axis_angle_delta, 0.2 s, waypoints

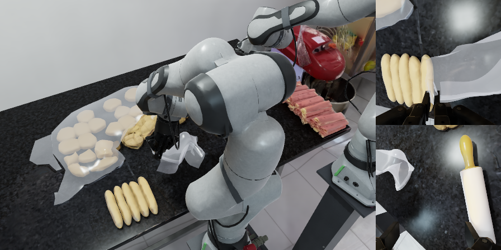R 447 -44 213, -17 41 -90, 44 -78 -44, 88. L 367 364 144, -11 35 -93, -7 -94 -34, 9. Camera -327 629 1057, 61 -34 -72, -49 -87 0

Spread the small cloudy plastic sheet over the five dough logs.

right position: 0.0 0.0 0.0; rotation: 0.20 0.89 0.40 0.1; gripper: 8.8
left position: -0.3 1.1 -0.4; rotation: -0.93 0.25 0.25 1.3; gripper: 0.0
